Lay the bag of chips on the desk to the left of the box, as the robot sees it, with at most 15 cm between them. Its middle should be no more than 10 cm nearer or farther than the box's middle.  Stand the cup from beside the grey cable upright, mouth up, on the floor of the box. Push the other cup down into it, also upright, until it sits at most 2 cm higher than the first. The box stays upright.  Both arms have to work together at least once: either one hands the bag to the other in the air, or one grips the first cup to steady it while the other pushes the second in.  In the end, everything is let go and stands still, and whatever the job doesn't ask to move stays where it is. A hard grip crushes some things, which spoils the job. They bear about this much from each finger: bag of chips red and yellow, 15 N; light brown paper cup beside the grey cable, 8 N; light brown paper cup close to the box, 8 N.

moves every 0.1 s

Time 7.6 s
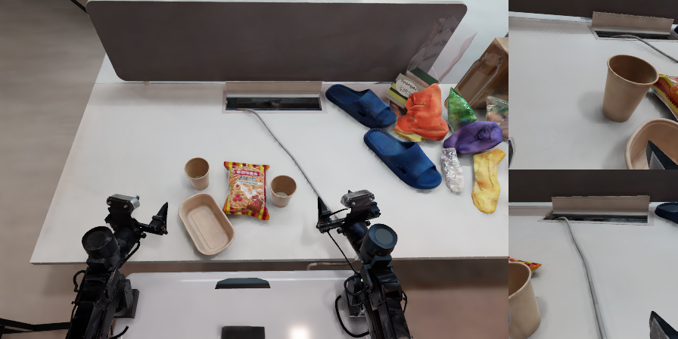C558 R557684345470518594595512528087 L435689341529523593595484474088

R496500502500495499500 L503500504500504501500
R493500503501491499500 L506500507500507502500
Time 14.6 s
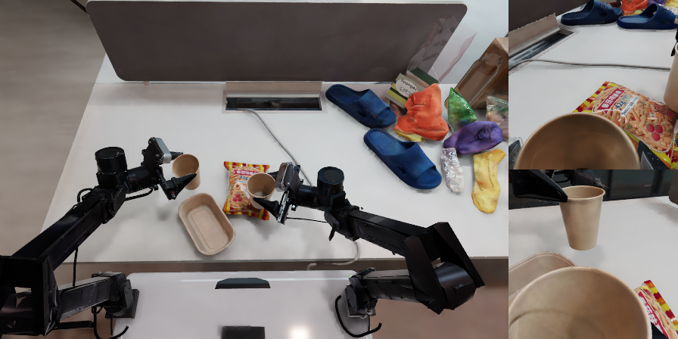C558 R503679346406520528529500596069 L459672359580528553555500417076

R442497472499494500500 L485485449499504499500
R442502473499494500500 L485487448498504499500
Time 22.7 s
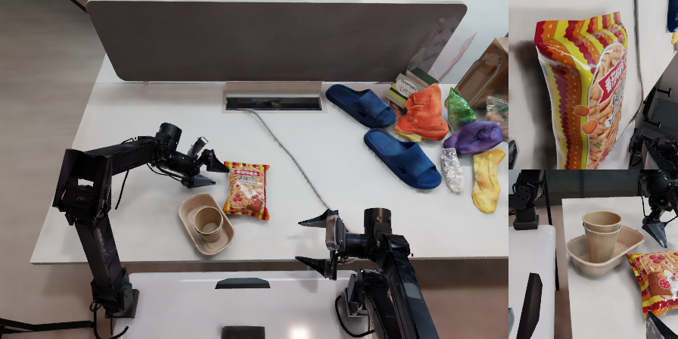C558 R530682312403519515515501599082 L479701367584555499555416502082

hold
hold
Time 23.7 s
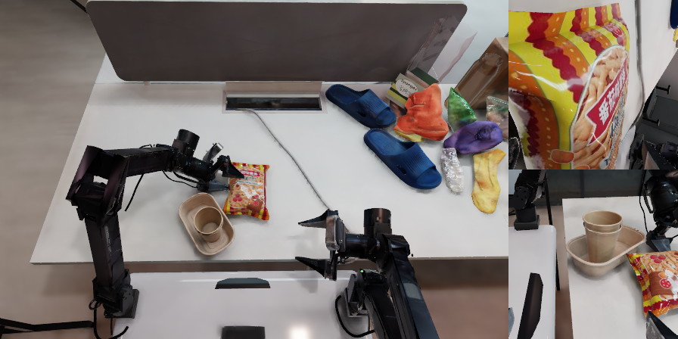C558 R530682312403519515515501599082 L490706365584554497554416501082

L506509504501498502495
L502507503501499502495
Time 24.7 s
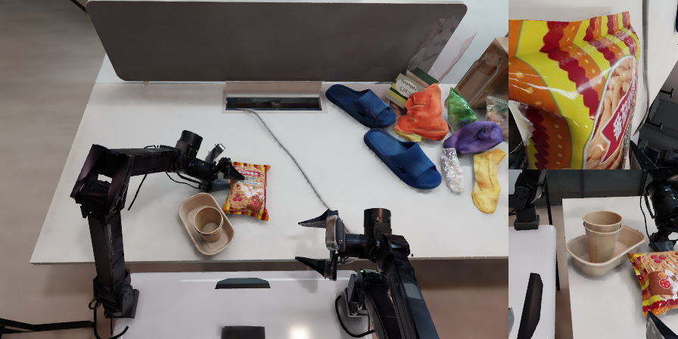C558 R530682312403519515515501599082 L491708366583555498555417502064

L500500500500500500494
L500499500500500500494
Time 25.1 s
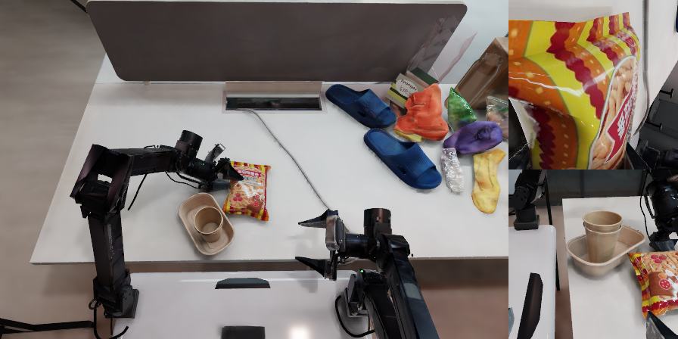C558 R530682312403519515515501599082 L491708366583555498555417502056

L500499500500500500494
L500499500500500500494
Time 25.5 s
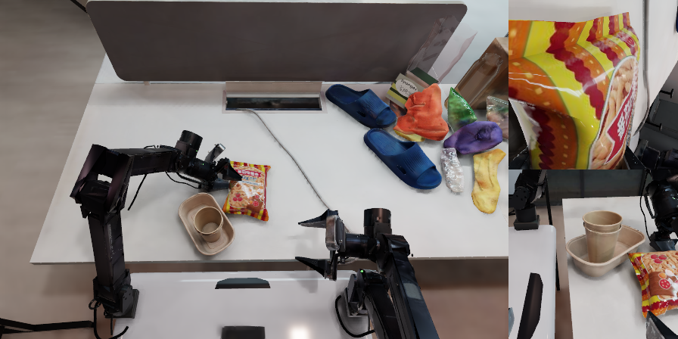C558 R530682312403519515515501599082 L491708366583555498555417502053

L500500500500500500495
L500499500500500500507
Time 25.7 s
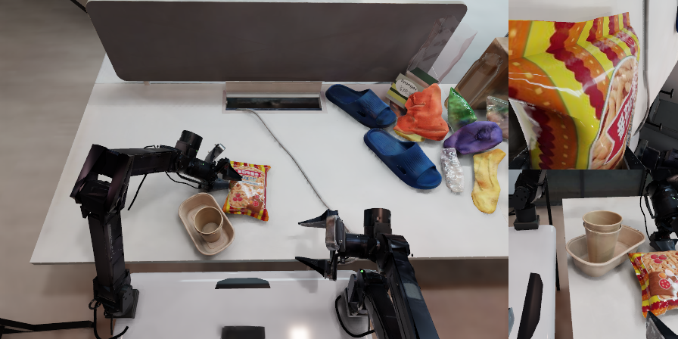C558 R530682312403519515515501599082 L491708366583555498555417502053

L504493504
L508486508
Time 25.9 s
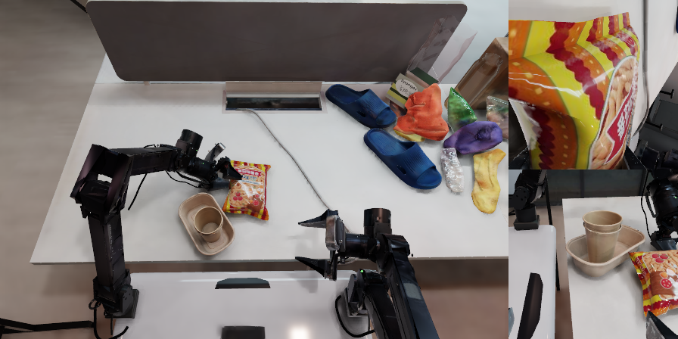C558 R530682312403519515515501599082 L492707367583556499556417502053

L508468509
L505456507
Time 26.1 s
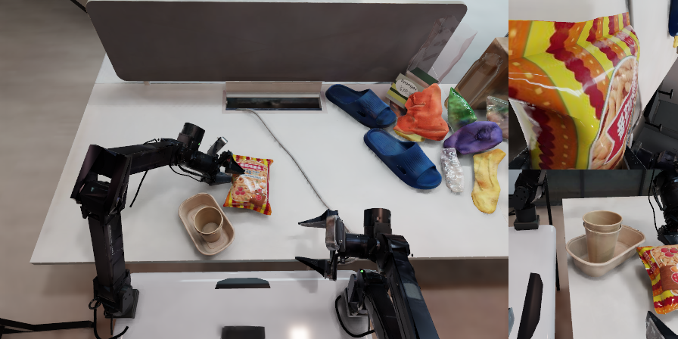C558 R530682312403519515515501599082 L493701370583556499556417501053

L502458504
L501467502
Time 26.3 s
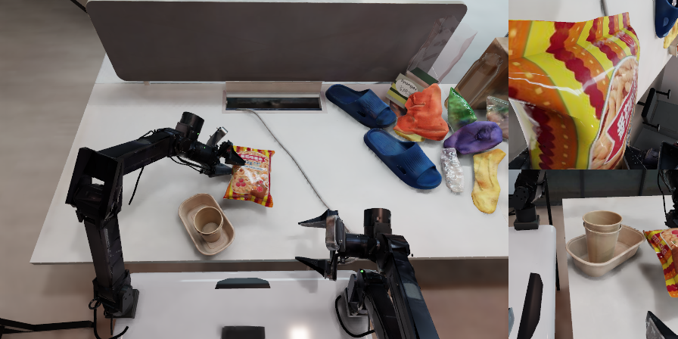C558 R530682312403519515515501599082 L494693371583555499555417501053

L499486498
L499495498
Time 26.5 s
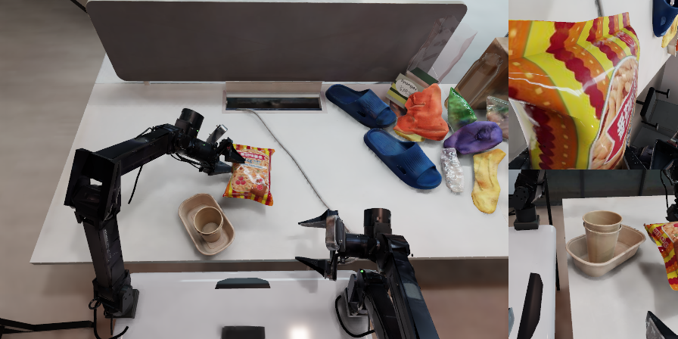C558 R530682312403519515515501599082 L494691371583556498556417502053

L500497499
L500497500
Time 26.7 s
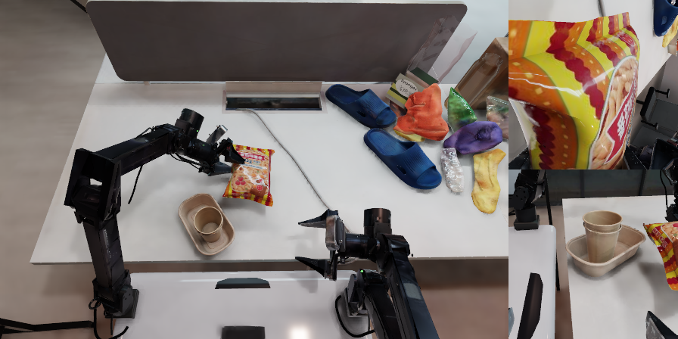C558 R530682312403519515515501599082 L494691371583556498556417502053

L500497500
L501497500
L501497500
L500498500
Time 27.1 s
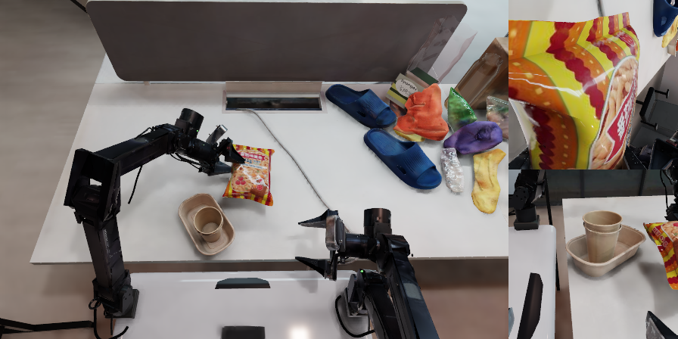C558 R530682312403519515515501599082 L494691371583556498556417502053

L500498500
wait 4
L490496502500499499500
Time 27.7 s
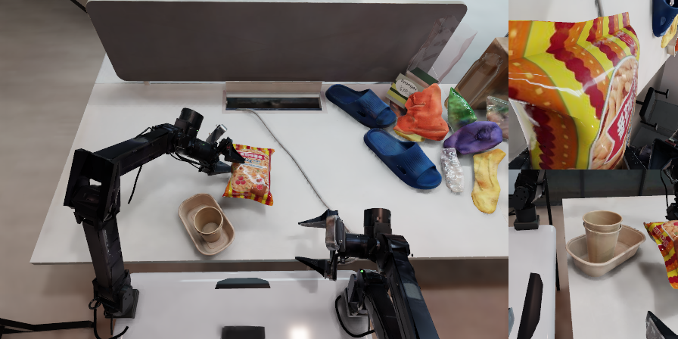C558 R530682312403519515515501599082 L493690371583556498556417502053

L480493504500497499500
L457490507501493500500
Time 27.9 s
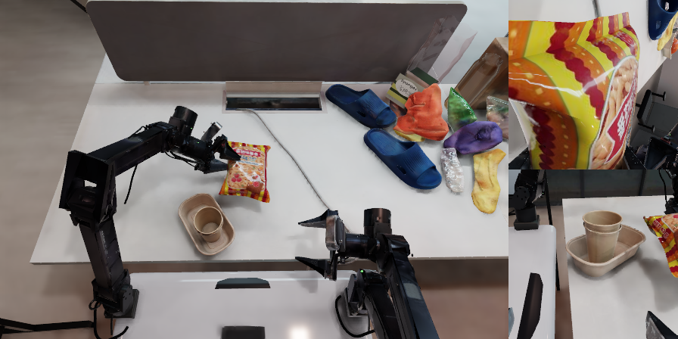C558 R530682312403519515515501599082 L488688372584555501555416504053

L440490508500490501500
L429494505500488501500
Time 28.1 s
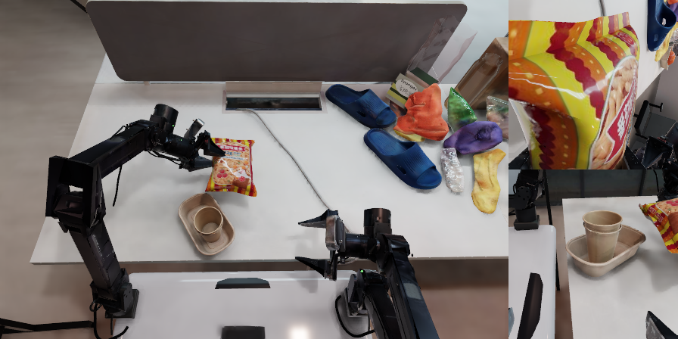C558 R530682312403519515515501599082 L476685374583555509555417508053

L427500500500488500500
L428506489499489500500
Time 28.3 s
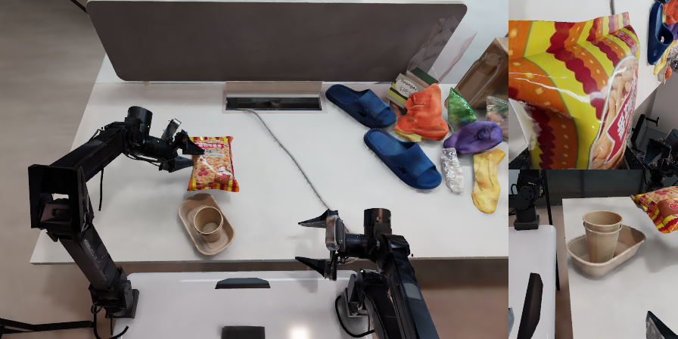C558 R530682312403519515515501599082 L461685373582555516554417513053

L430508482499489500500
L434512470500489500500
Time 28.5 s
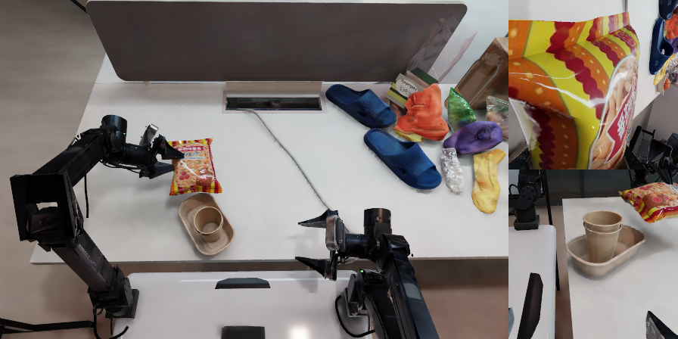C558 R530682312403519515515501599082 L448686369580555523552417518053

L438514463500490499500
L440516459500490499500
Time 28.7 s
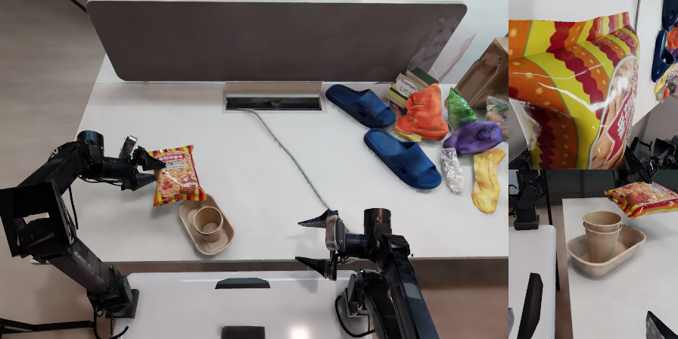C558 R530682312403519515515501599082 L436689362578555530551417522053

L442516458500490499500
L442516457500490500500
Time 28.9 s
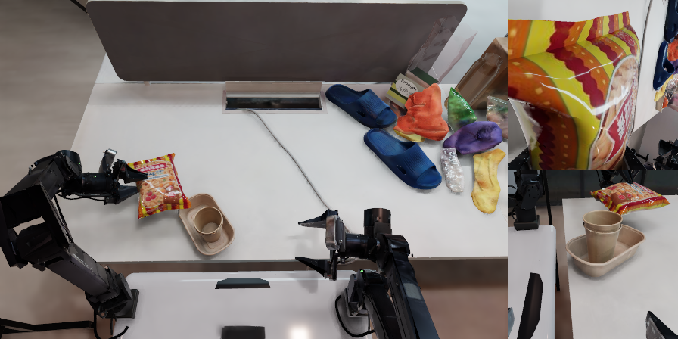C558 R530682312403519515515501599082 L424691354575555537548416526053

L443515457500490499500
L452517462500492499500
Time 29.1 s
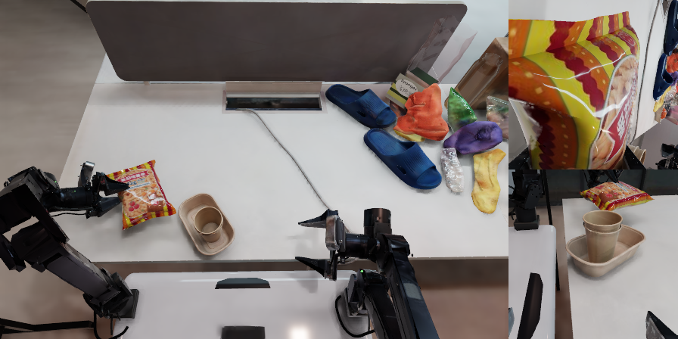C558 R530682312403519515515501599082 L413693347572554544546416529053

L461520465499495499500
L479528478
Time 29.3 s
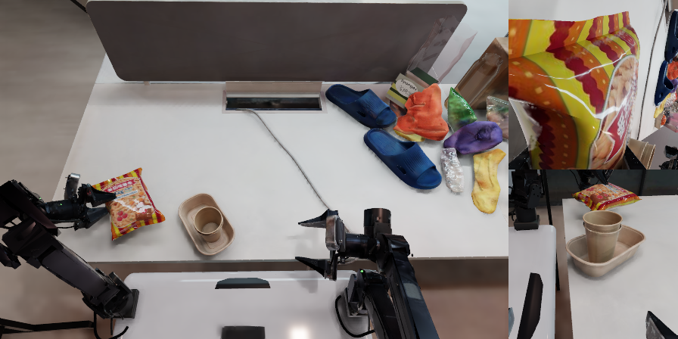C558 R530682312403519515515501599082 L406697342570554548544416530053

L493535487
L502531494
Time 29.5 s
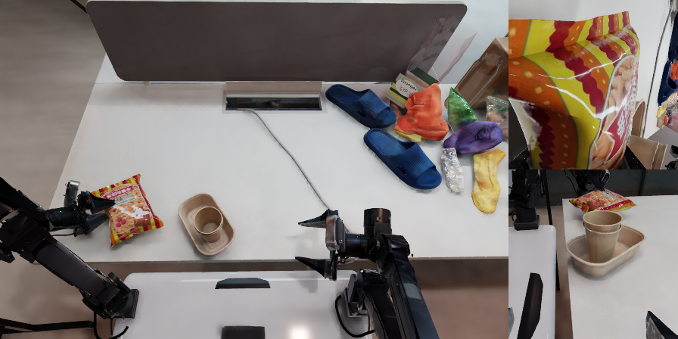C558 R530682312403519515515501599082 L405702340570553547544415530053

L502524495
L502514496
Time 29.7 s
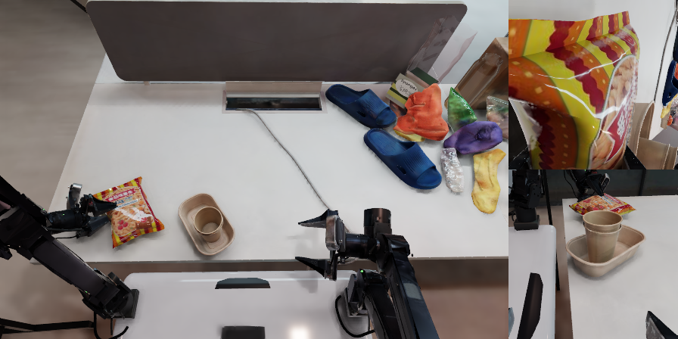C558 R530682312403519515515501599082 L404705340570554547545416529053

L503508496
L504504496
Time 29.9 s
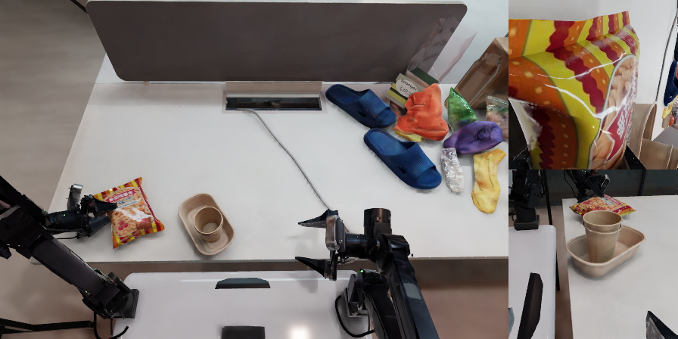C558 R530682312403519515515501599082 L404706340570554547545416529053

L504503495497500499500
L504503495497500498500
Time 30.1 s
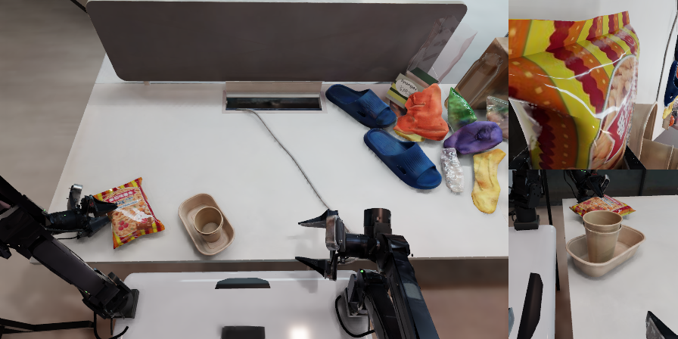C558 R530682312403519515515501599082 L404706340570554547545416529053

L504503495497500498500
L503502496
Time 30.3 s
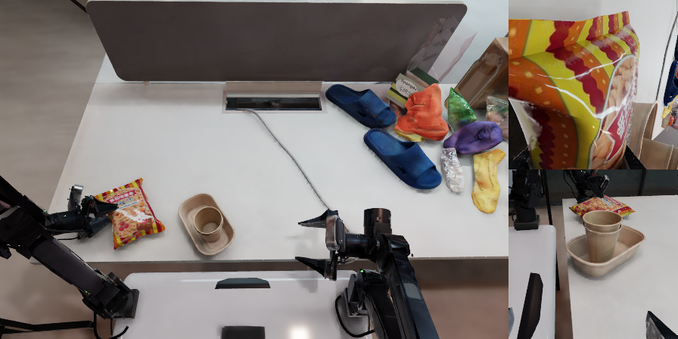C558 R530682312403519515515501599082 L405707340570554547545416530053

L502502497
L502501498
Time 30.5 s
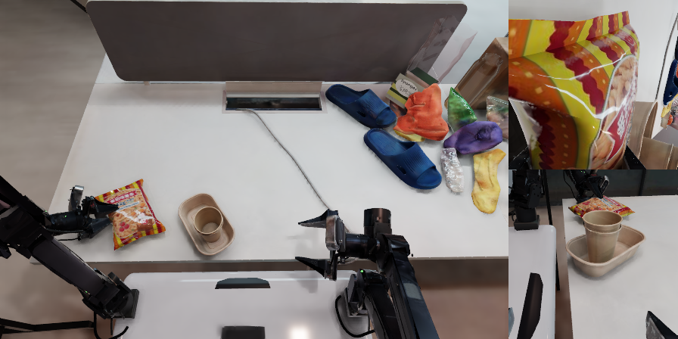C558 R530682312403519515515501599082 L405707339570554546544416530053

hold
hold
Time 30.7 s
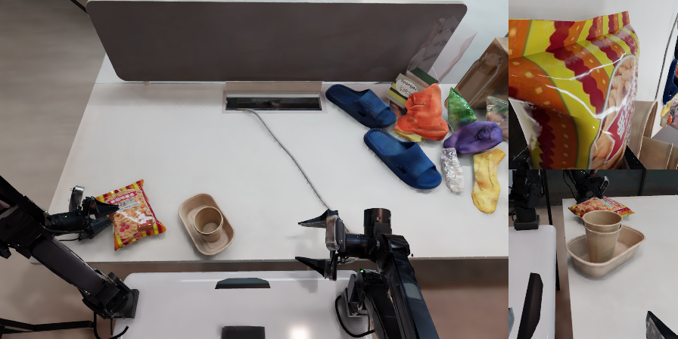C558 R530682312403519515515501599082 L405707339571554546544416531053

hold
hold
L500500500500500500529
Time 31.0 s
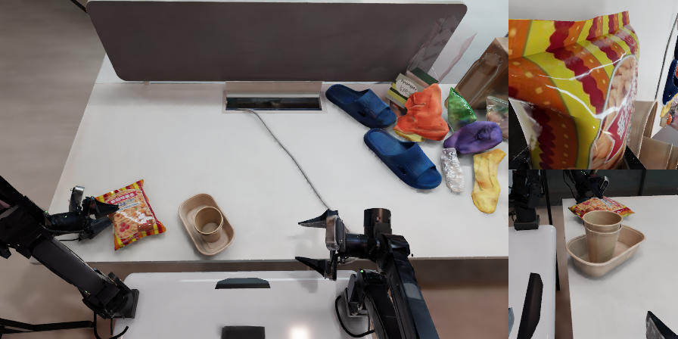C558 R530682312403519515515501599082 L405707339571554546544416531058

L500500500500500500529
L500500500500500500519
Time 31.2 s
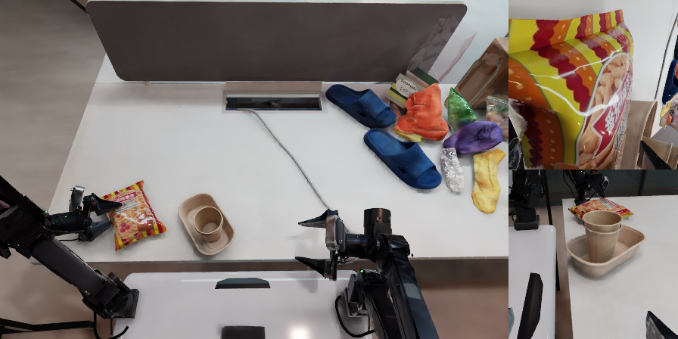C558 R530682312403519515515501599082 L405707339571554546544416531080

hold
hold
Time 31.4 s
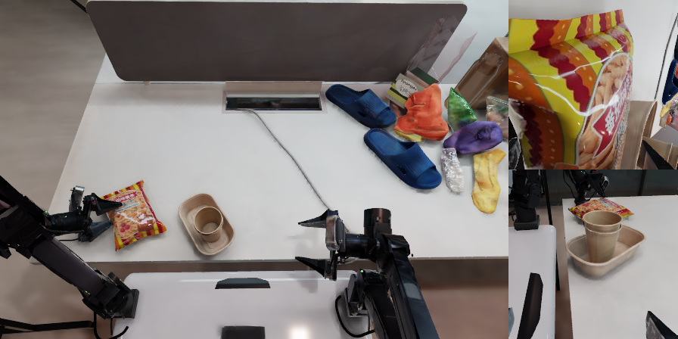C558 R530682312403519515515501599082 L405707339571554546544416531081

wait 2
L495496498
L491492495
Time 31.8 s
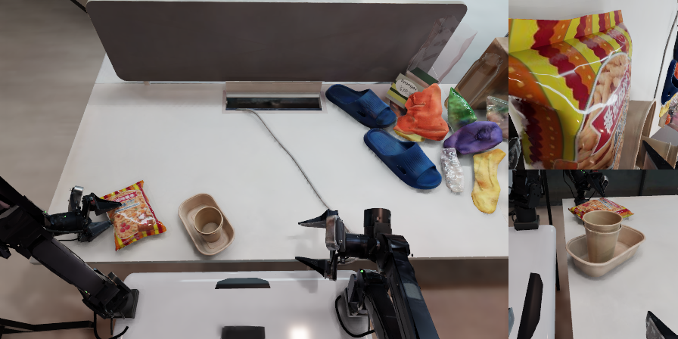C558 R530682312403519515515501599082 L405706339571554546543416531081

L481483489
L476477484
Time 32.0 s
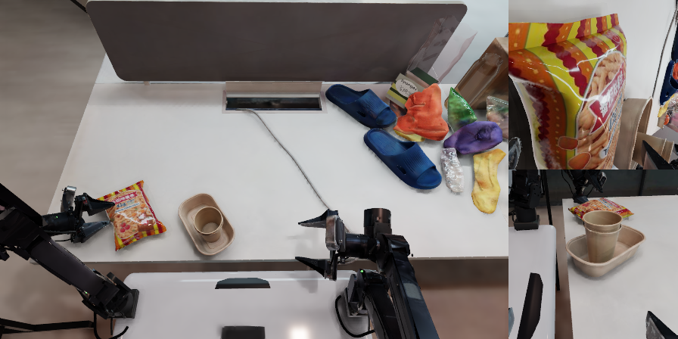C558 R530682312403519515515501599082 L400703337570554547543416532081

L479479485
L487484488
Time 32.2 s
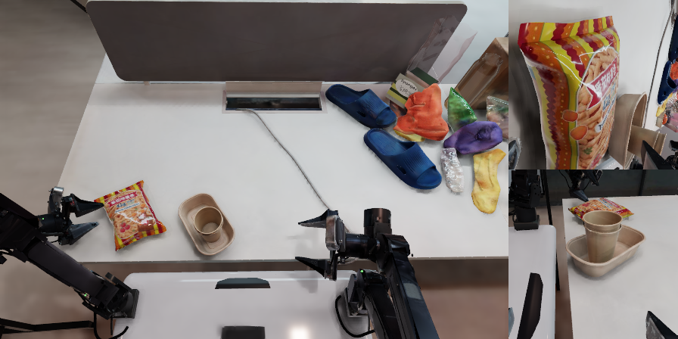C558 R530682312403519515515501599082 L396699334570554547543416532081

L495492493
L499497496
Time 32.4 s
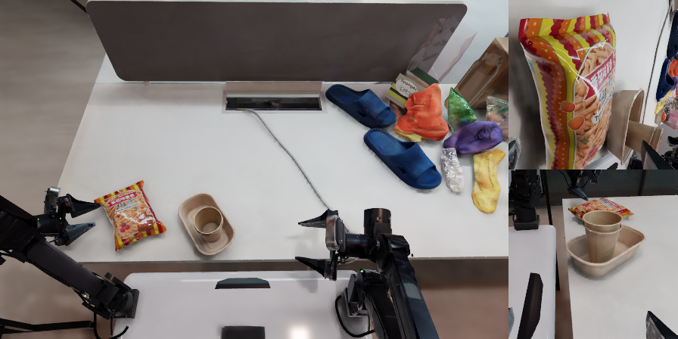C558 R530682312403519515515501599082 L396697334570553547543415531081

L500500498
hold
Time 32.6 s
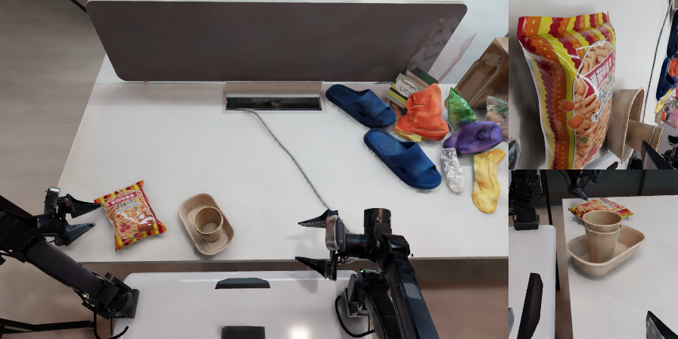C558 R530682312403519515515501599082 L396697333571553547543415531081

hold
hold
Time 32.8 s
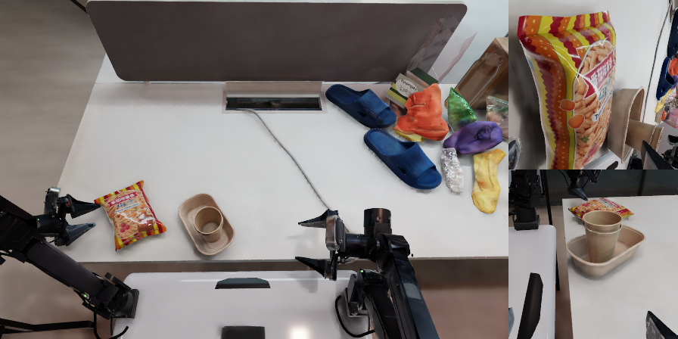C558 R530682312403519515515501599082 L396697333571553546544415531081

hold
hold
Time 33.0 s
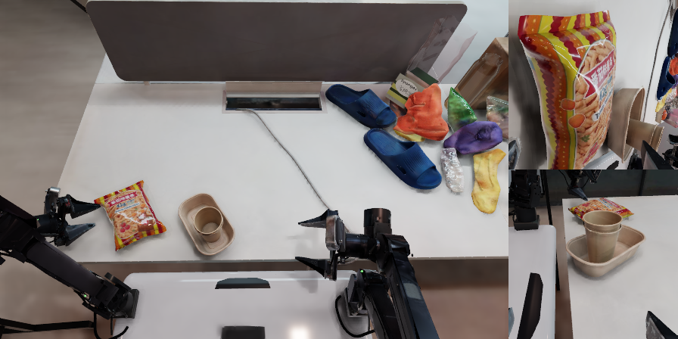C558 R530682312403519515515501599082 L396697333571553546544416531081

hold
hold
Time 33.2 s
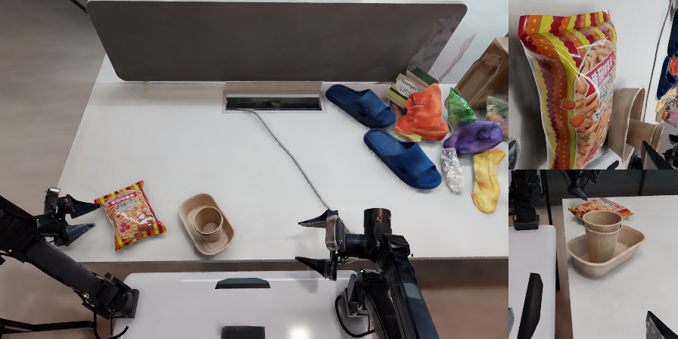C558 R530682312403519515515501599082 L396697333571553546544416531081

hold
hold
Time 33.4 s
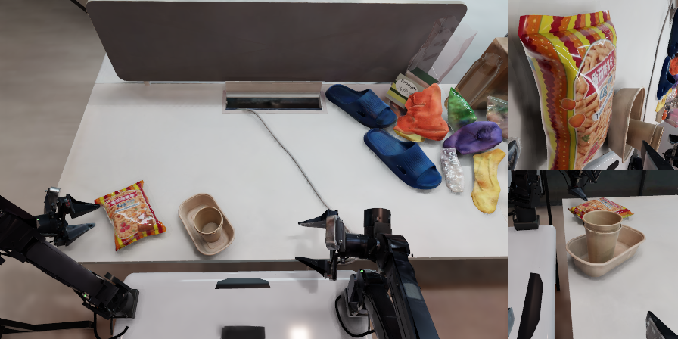C558 R530682312403519515515501599082 L396697333571553546544416531081

hold
hold
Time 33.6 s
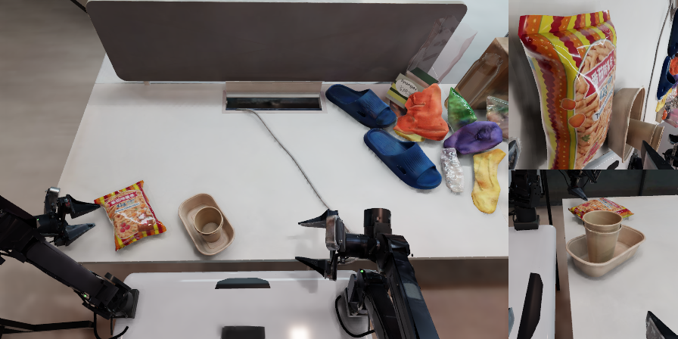C558 R530682312403519515515501599082 L396697333571553546544416531081

hold
hold
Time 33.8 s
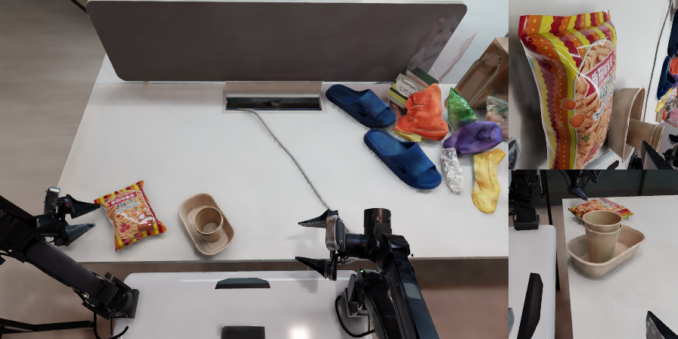C558 R530682312403519515515501599082 L396697333571553546544416531081

done
